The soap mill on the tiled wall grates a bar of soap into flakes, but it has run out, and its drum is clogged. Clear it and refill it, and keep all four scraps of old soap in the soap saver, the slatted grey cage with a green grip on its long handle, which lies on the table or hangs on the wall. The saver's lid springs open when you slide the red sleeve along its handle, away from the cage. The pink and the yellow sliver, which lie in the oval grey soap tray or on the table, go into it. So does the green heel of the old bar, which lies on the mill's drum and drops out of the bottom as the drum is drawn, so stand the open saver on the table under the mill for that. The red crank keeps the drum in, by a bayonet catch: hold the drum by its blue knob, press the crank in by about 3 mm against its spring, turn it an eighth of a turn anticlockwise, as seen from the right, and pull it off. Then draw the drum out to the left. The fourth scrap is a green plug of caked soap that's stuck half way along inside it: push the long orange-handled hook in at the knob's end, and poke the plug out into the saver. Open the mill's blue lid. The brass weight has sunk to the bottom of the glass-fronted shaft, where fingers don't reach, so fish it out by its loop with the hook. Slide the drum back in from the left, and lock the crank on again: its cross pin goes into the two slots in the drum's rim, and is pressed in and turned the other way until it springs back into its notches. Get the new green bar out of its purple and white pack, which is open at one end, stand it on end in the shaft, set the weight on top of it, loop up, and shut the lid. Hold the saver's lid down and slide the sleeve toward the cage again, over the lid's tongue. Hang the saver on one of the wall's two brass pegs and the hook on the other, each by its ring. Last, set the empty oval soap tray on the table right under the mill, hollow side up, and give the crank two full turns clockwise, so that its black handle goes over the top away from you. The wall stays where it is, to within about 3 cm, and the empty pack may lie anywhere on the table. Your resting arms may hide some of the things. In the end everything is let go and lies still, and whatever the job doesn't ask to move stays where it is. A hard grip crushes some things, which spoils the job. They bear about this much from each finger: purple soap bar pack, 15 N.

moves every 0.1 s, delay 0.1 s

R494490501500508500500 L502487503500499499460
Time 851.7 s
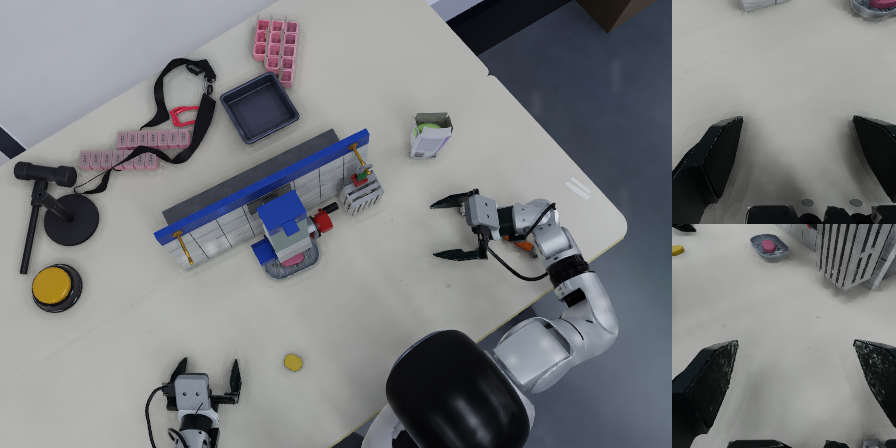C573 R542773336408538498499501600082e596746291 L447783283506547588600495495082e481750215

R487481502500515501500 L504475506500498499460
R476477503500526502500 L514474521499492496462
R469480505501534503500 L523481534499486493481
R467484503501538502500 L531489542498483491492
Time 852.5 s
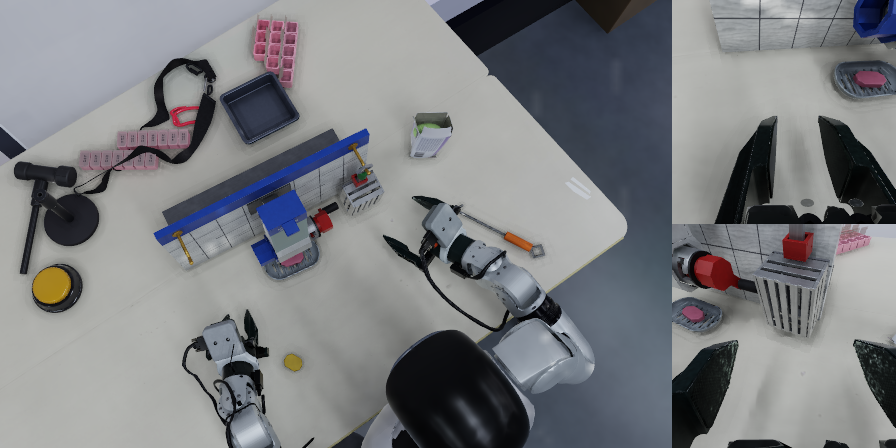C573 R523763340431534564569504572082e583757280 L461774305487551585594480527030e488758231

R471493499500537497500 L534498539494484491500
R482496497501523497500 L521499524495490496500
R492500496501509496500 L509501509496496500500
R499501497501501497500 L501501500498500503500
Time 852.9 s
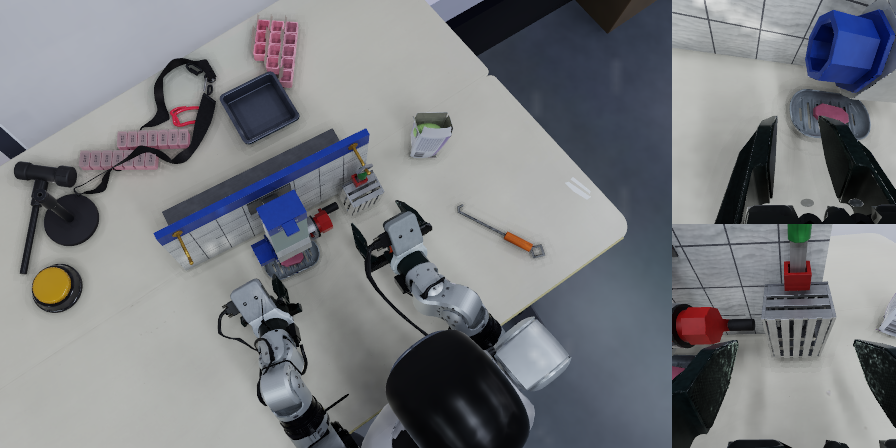C573 R517761341457535583589501546082e565762279 L469773314479557580587474542030e496761246

R496499496 L503498503
R496498497 L504497504
R496498497 L504496505
R496498497 L504497504
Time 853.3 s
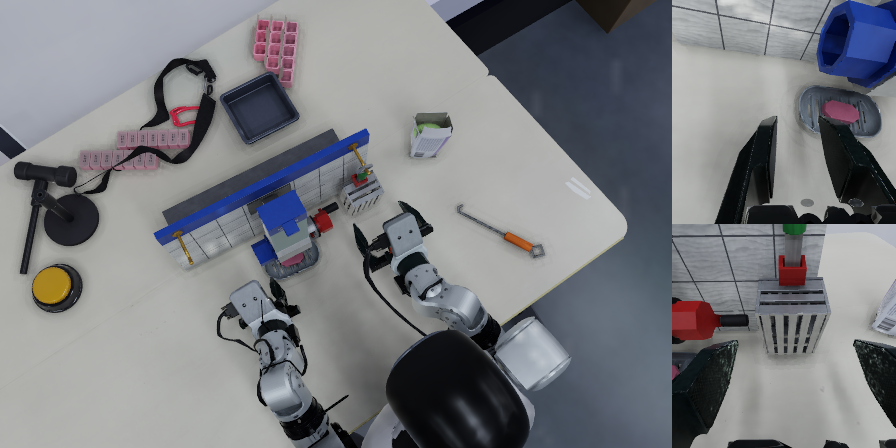C573 R517762341457536583589500546082e565762279 L469774314479557580588475541030e496761246

R497498498 L502498503
R498498499 L501498501
hold
hold
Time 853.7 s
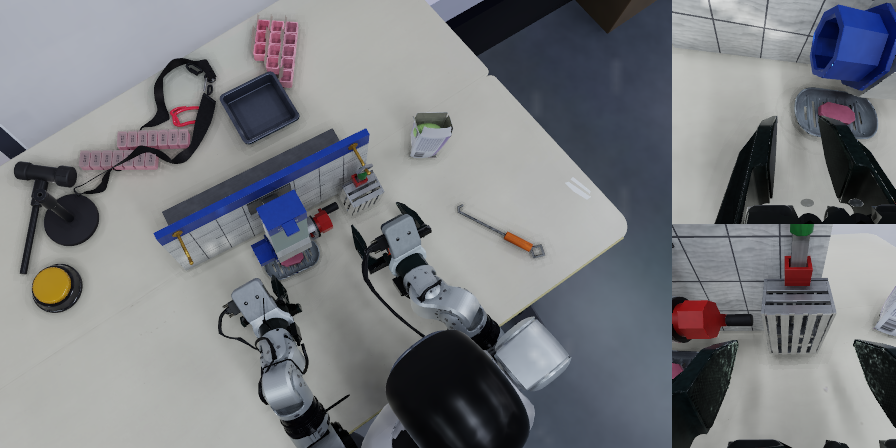C573 R517761340456535583589500547082e565762279 L469773315479556580588475540030e496761246

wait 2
R495502512501500501491 L500506506500499500495
R491504524502499502491 L500511512500499500495
R489510529501499501495 L499515517
R490513528 L499516517501499500500
R492511522 L499516513
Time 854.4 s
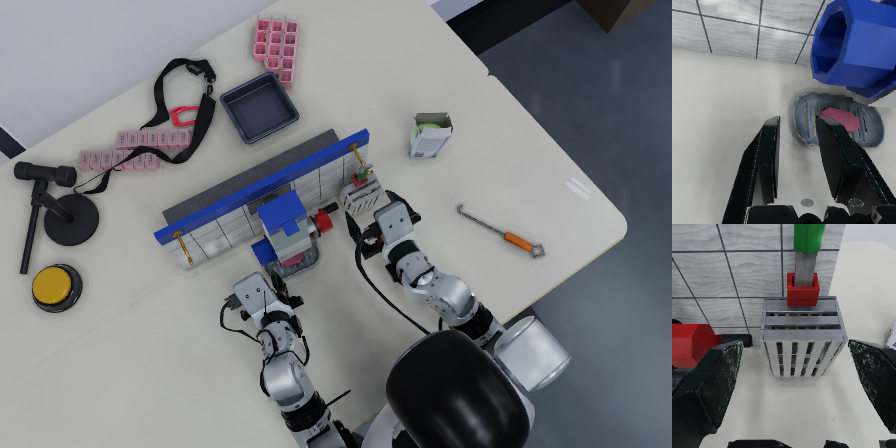C573 R512762348454532583588502548074e563762284 L469777319478556580588475541026e497761247

R495509517 L499514510
R499506510 L499513506
R500504505 L498512505
R501501503 L499507503
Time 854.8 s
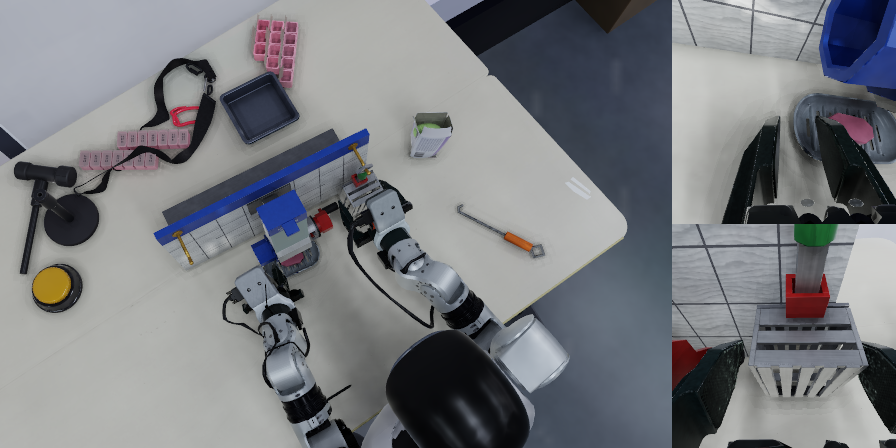C573 R510764352454533583588502548074e561762286 L469781322478555580587474541026e497761247

R501500502 L499504501
R501500502500500500460
R502501502500500500460
R501501501500500500460
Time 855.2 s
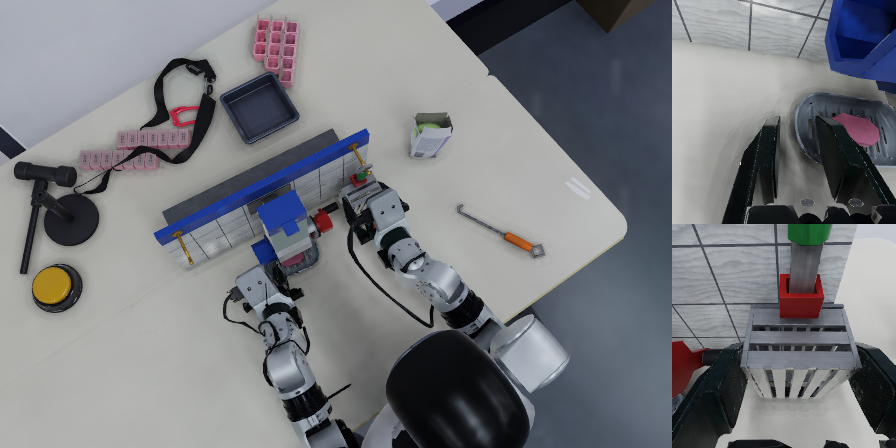C573 R510765352454533583588502548060e561762287 L469783322478555580587474541026e497761247

R501501501500500500460
R501501501500500500460
hold
L500500500500500501474
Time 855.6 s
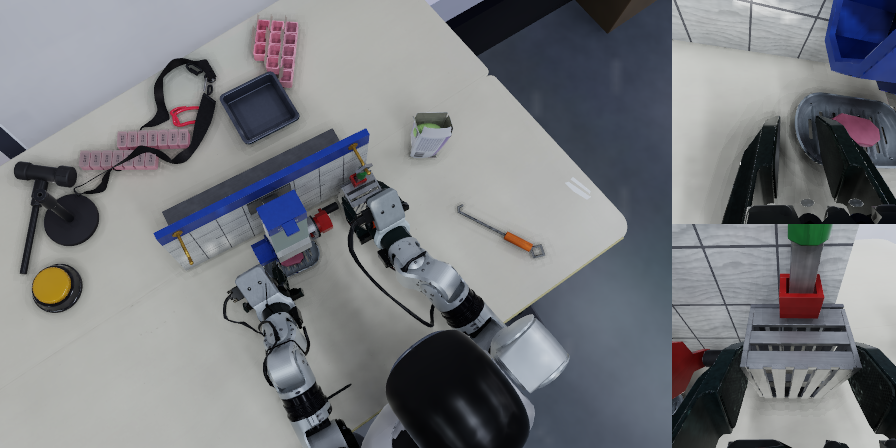C573 R510764352454533582587502548060e562762287 L469783322478555580587474541026e497761247

L500500500500500501474
L500500500500499500487
hold
L499502498
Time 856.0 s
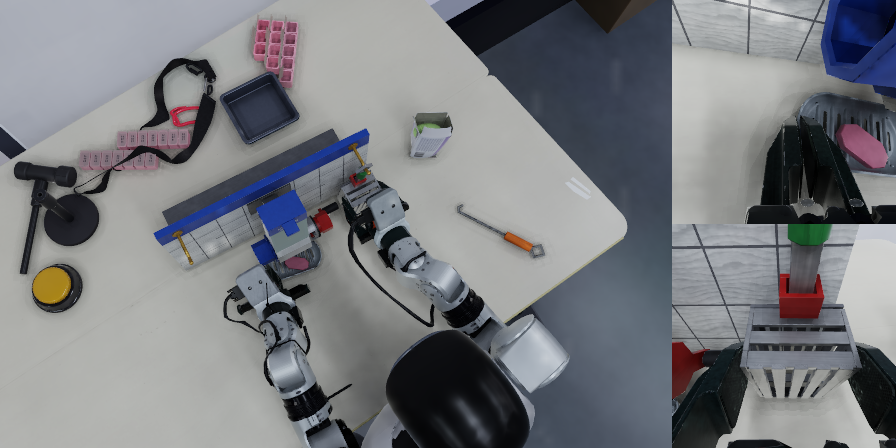C573 R510764352454532582587502549060e562762287 L469782323478555581587474541003e497761247

hold
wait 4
R501496499 L502498496
R500491498 L504494492
R501490497 L502492481
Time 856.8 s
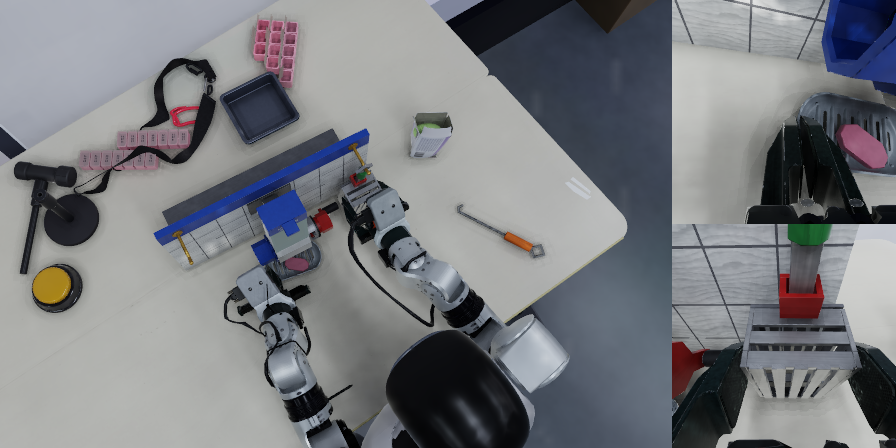C573 R511764352455534582588501548060e562762287 L469782321477556580587475542003e497761245

R500489496 L498491473
R500489493501499502490 L496489468
R500491490501498503490 L494488467503499500498
R501492485501498503490 L488488465504493500498
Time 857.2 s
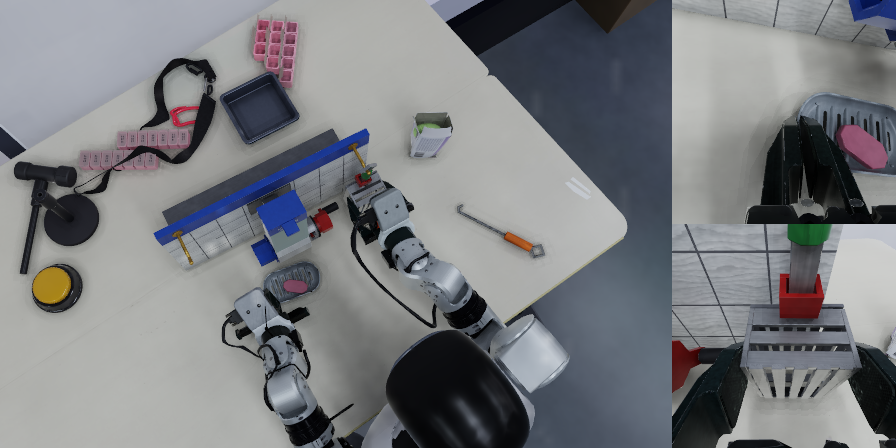C573 R513763351456534583588500547060e563762286 L468782309476558578586476544003e499762238

R503493482501498502490 L482490463504489501498
R506494473501485502490 L477491461504485501498
R509494466501472501490 L475491460504484501498
R508495460501462502490 L473491459504483501498
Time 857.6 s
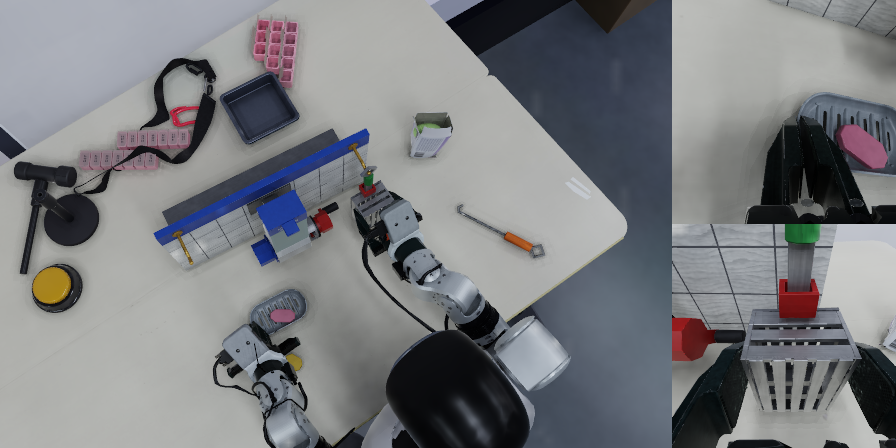C573 R516762345448533579584500554060e568761283 L463781296466557574580476555002e502763230

R503496458500458504490 L473492459503482501498
R488486459502458513490 L473493458503482502498
R480486462502460516490 L473494457503482502498
R476490463502462516490 L473495457503482502498
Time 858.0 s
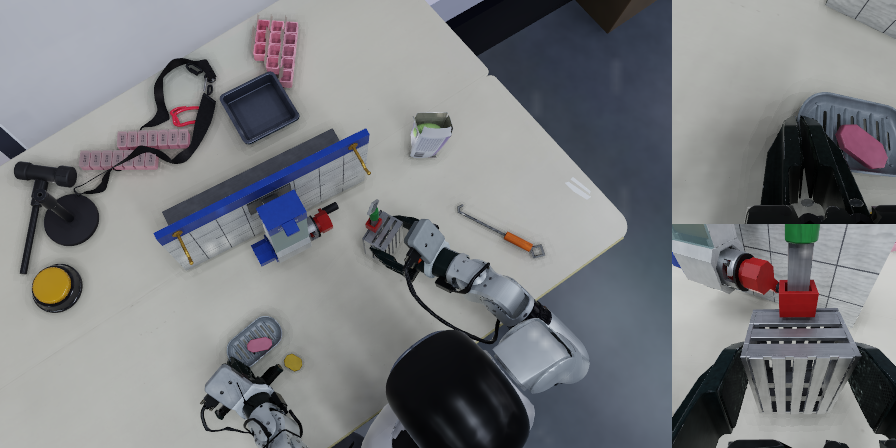C573 R517763330414530541545504589060e588755282 L453780278448557564564475573002e508762224

R476493462502462515490 L473495458503483501498
R477495461502462515490 L481501472502489501498
R479496462502462515490 L490507485502494501498
R481498462502462514490 L496507495
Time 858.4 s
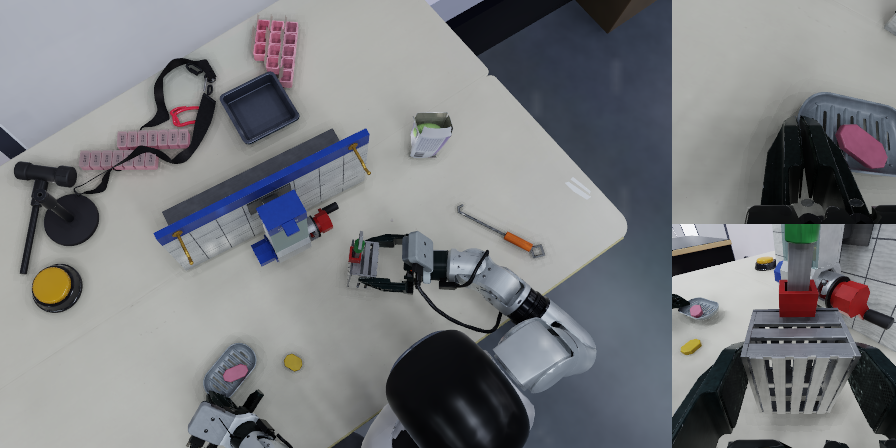C573 R508761317401513498499508600060e587755286 L447781268439555557552473581002e510761222

R482499462502462513490 L497503498
R482500461502462513490 L498499501
R483500461502462512490 L499498500
R490501474501475508490 L499498500e498498495
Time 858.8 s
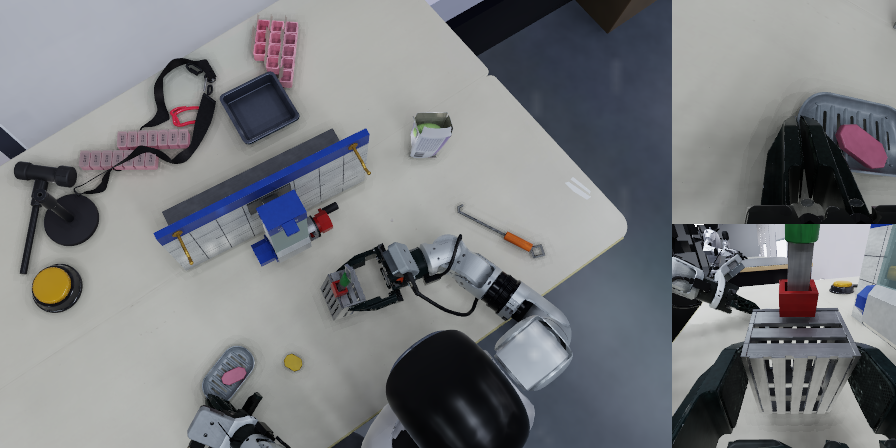C573 R501761305408500460460503591060e580756293 L446782267439555557551473582002e511761221

R498502488501489503490 L499498500e498498495
R501500496500497501490
R500497498
R500496499
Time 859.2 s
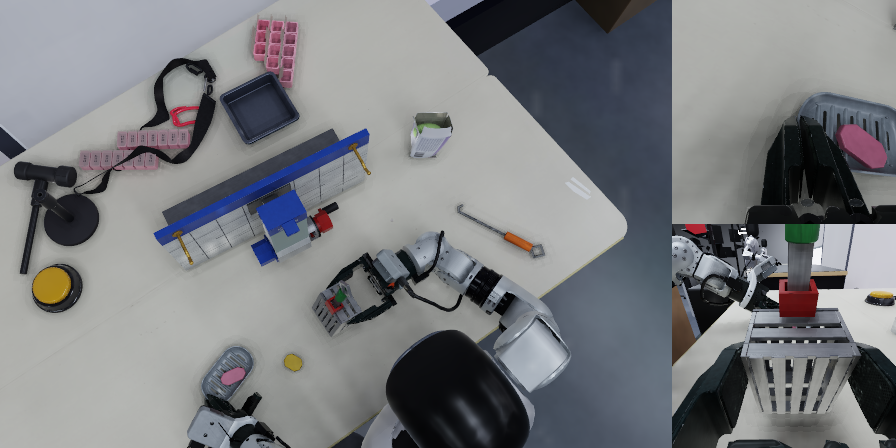C573 R500762301415497447447501585060e575757296 L446782267438554557552474582002e511761220

R500496499
R499496500
R499497500
R499497500
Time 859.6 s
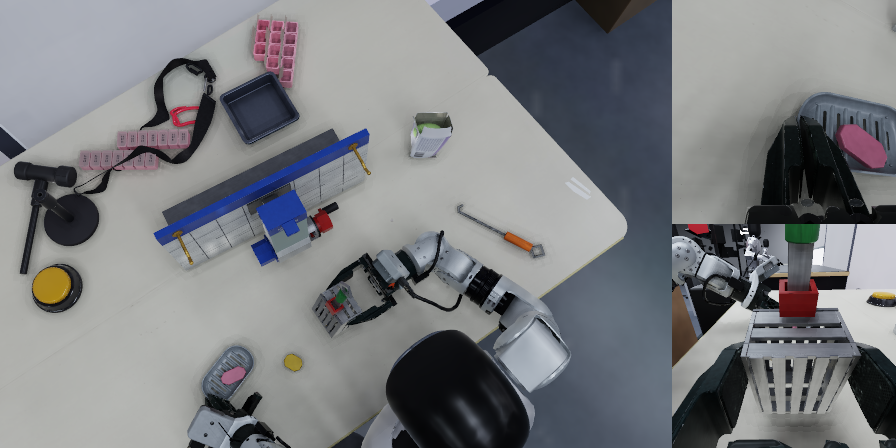C573 R500762301416497446446500584060e575757296 L446782267438554557552474581002e511761220

hold
hold
hold
L500500500499500500516
L500500500499500500516
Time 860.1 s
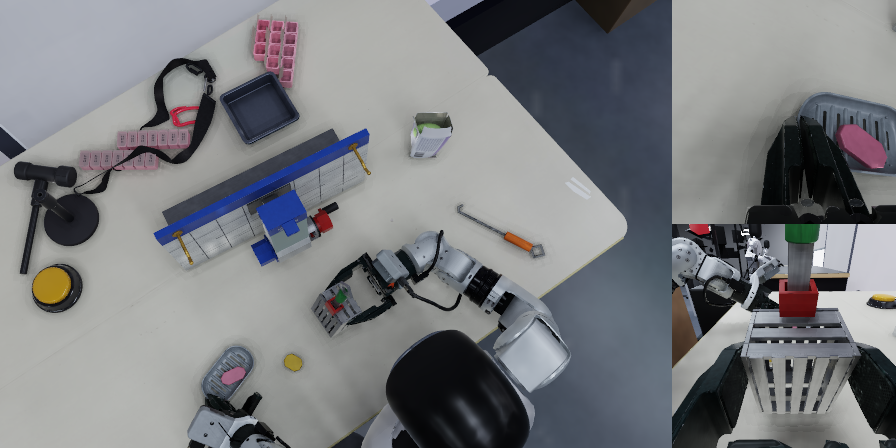C573 R500761301416496446446500584060e575757296 L446782267438554557552474582005e511761220

L500500500500500500511
hold
hold
hold
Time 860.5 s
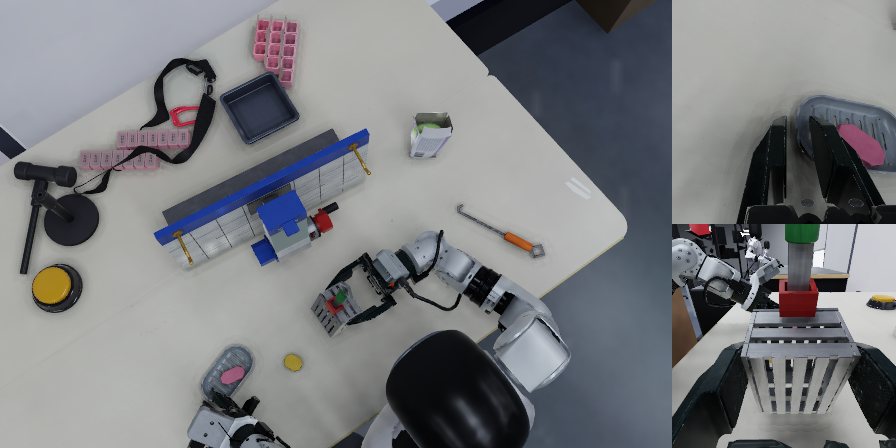C573 R500761301416496446446500584060e575757296 L446782267438554557552474582016e510761220

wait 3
L500484498500501500500
L501469495500502501500
L514464505506516503523
L528469514510529505523
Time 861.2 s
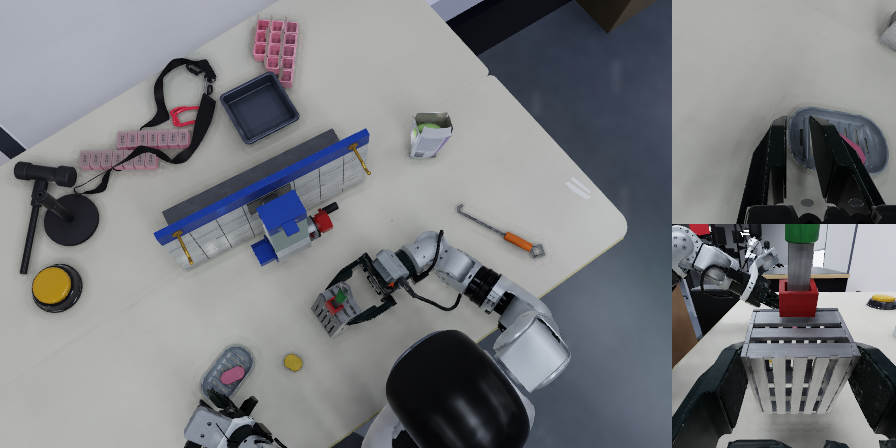C573 R500761301416496446446500584060e575757296 L447773268441551562557473577026e508760218

L537472525515538506512
L539472529518540507500
L541473531519542507500e486484475
L540476529518541508500e480488484
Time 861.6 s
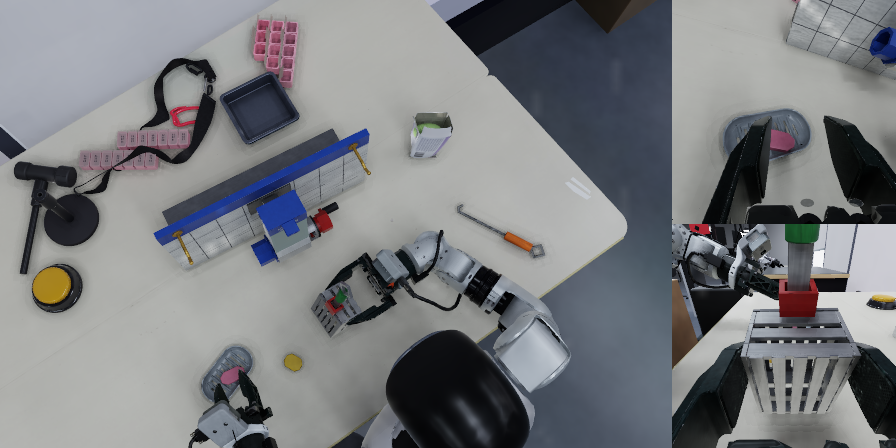C573 R500761301416496446446500584060e575757296 L461764277476533591588467535038e504755209

L539477527517541507500
L539478526517541507500
L539479524516541507500
L539481523515540507500
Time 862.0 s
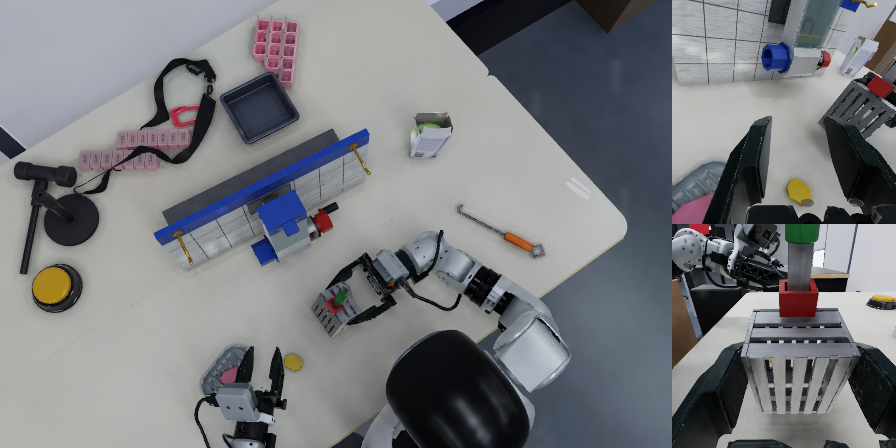C573 R500761301416496446446500584060e575757296 L476755288524512596594474479038e495754210

L539482522515540507500
L538482522515540507500
L538484522514540507500
L537484521514540507500
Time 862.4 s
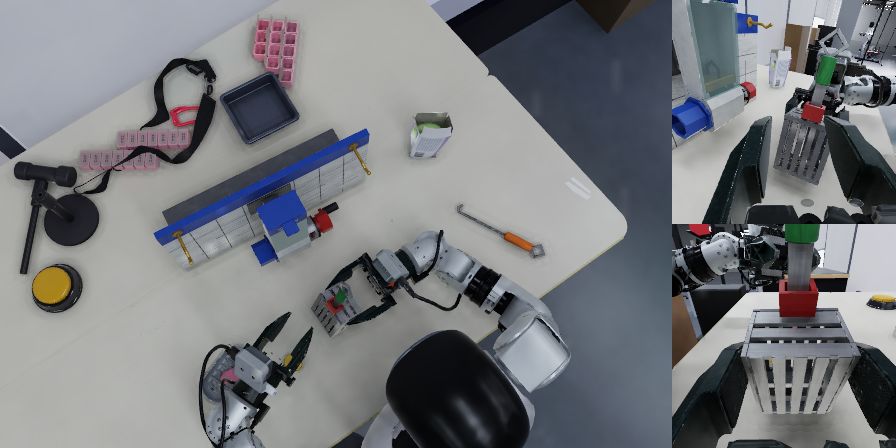C573 R500761301416496446446500584060e575757296 L489747296563499577577490437038e485755220

L523493513508526505500
L509501505502511502500
L500504500
L498500501
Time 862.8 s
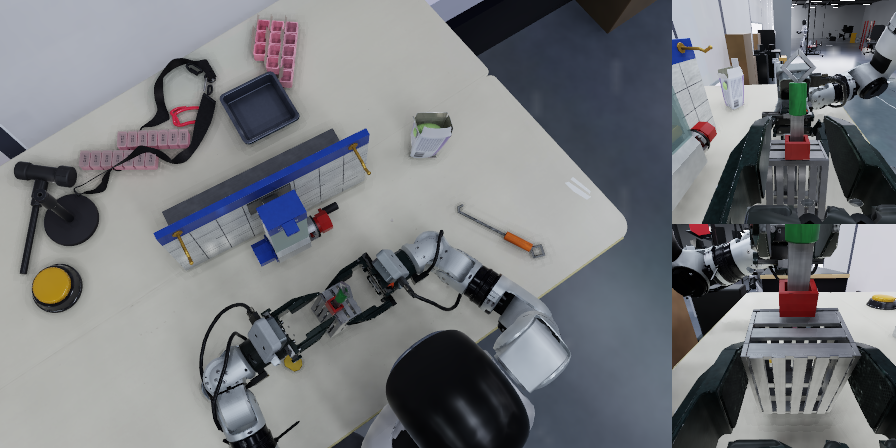C573 R500761301416496446446500584060e575757296 L498744300583496555555500417038e479754232

L497499501
L497499501
L497499501
L497499501
L498499501
hold
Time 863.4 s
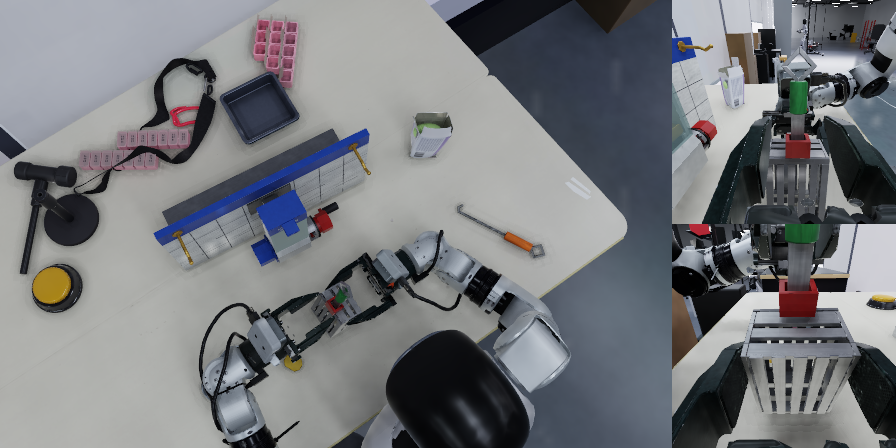C573 R500761301416496446446500584060e575757296 L497744300583496556556500417038e479755232

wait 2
L509498505501501499500
L518496510501502498500
L525497512501502498500
L525499512
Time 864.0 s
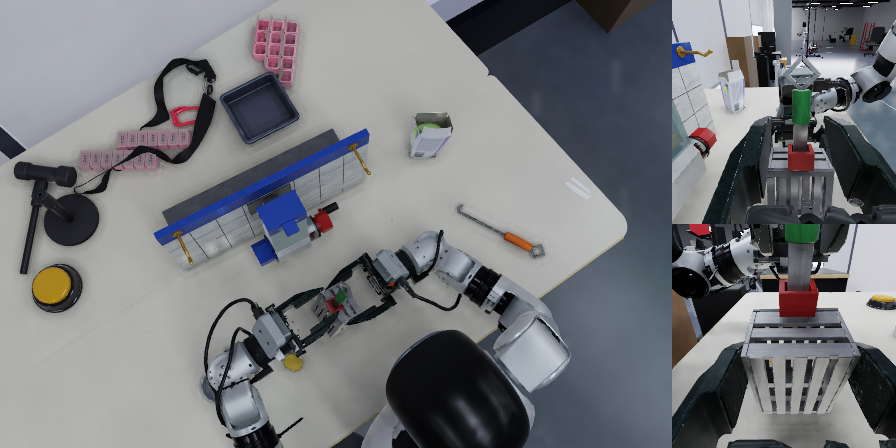C573 R500761301416496446446500584060e575757296 L501743302583494555555500417038e480755234

L520500510
L515500508
L509500504e498499502
L506500501e497498500
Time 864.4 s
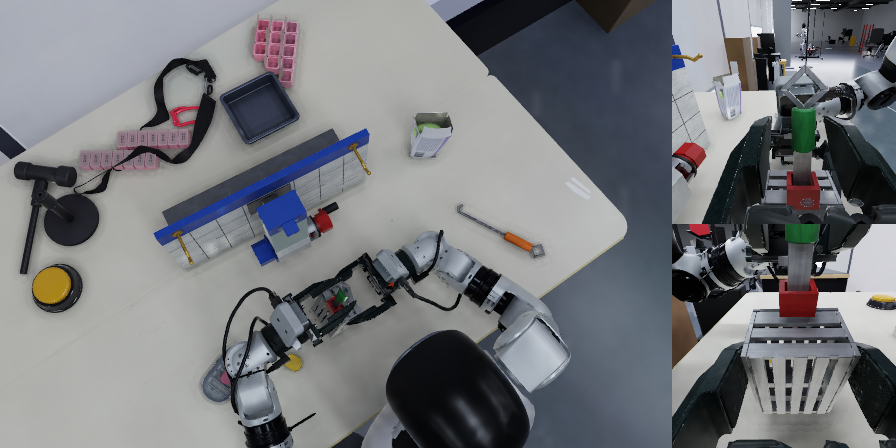C573 R500761301416496446446500584060e575757296 L505743305583495555555500417038e481756236

L504499499
L504497499
L503498499501502499461
L503498499501502499461
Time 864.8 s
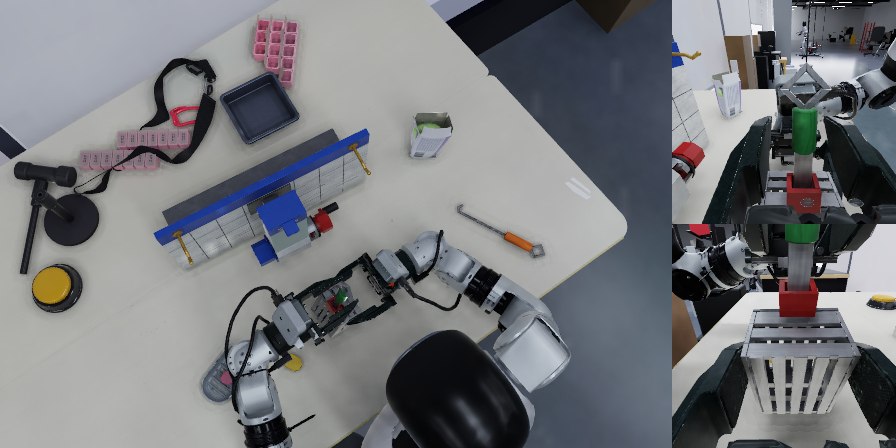C573 R500761301416496446446500584060e575757296 L506743306583495555555500416024e480756236

L503499500501501499475
L501499500500500499485
L501499500500500500485
L501499500500500500485
hold
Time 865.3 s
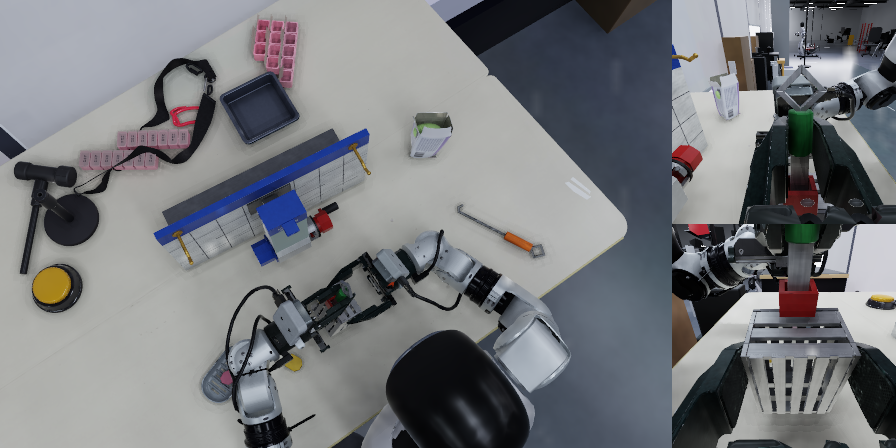C573 R500761301416496446446500584060e575757296 L507743305584495554554500416015e480756236

hold
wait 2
R500501499500500500519
R500501499500500500519
R500501500500500500517
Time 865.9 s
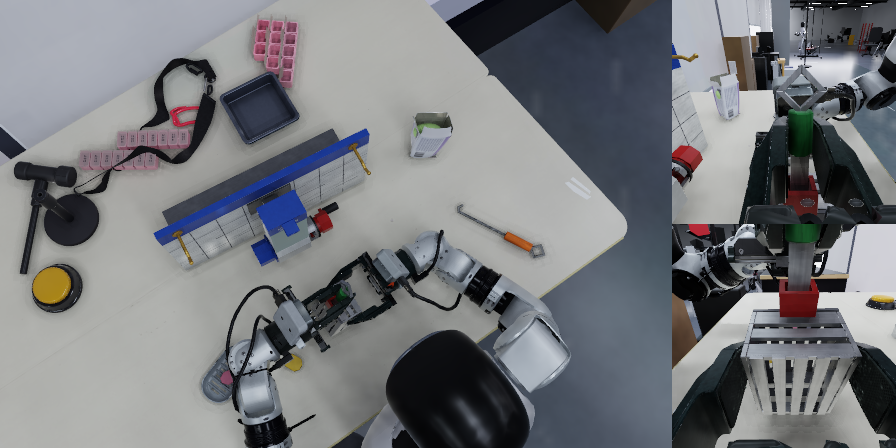C573 R500761300416495446446500584068e575757296 L507743305584494554554500416015e480756236

R501501502
R501501502
R501501502
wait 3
R512502507
R523502514
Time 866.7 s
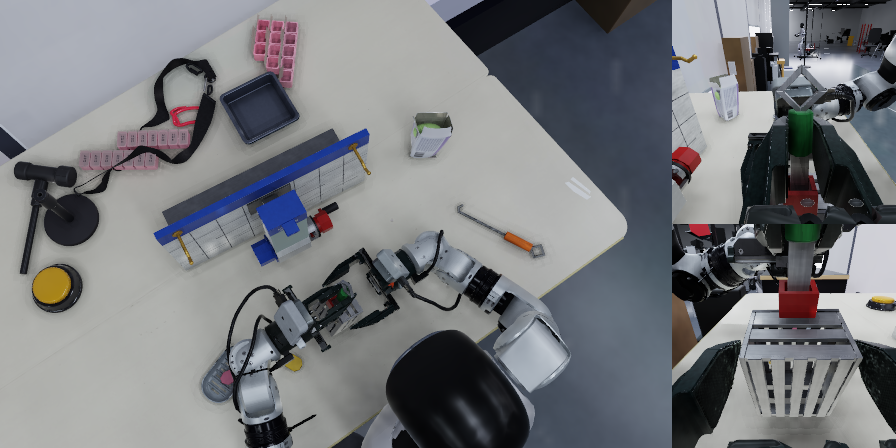C573 R501761301416496445445500584078e576756296 L507743305584494554554500416015e480755236

R531501521501501498464 L503509503494500510490
R533500523503501496464 L506518505487500521490
R537502524507502489477 L510525505482501528490
R538503524510503485495 L512527505481500529490
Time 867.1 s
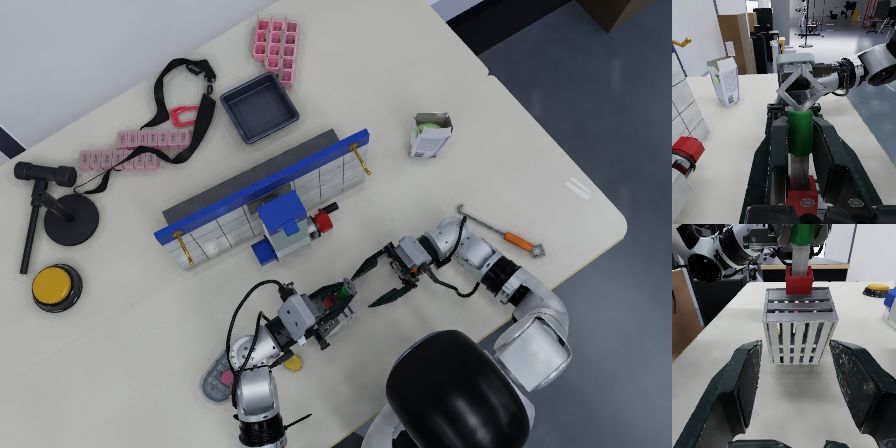C573 R513763309416506446446500584043e583752298 L508747307583517553554502416015e476752239

R539503524511503481500 L511528505480500529490
R538503524512503481500e529466512 L510529505480499530490
R539503525512503480500e527463511 L508532504479498530490
R538503524512503481500 L506534503479498530490
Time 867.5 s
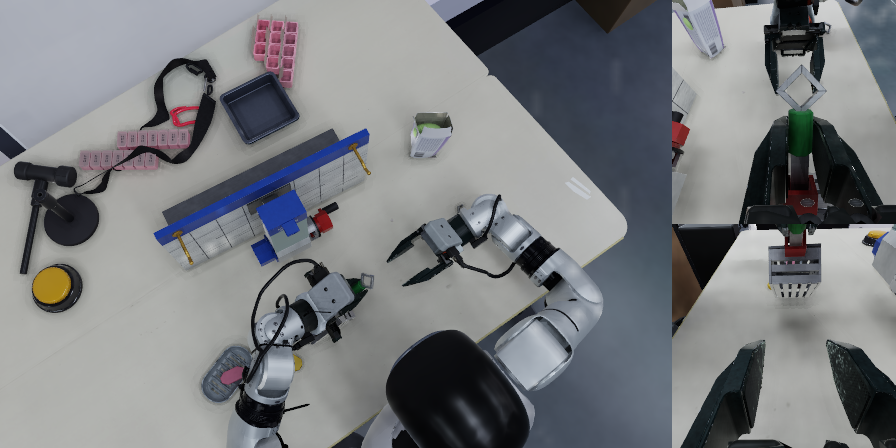C573 R526765316419532450448501585043e591744301 L512754309573551545552502414015e471745248

R522500515507503489500 L505536503479498530490
R509498509504502496500 L502537504480497531490
R502499503 L500540504480496531490
R502500503 L499539505481496531490
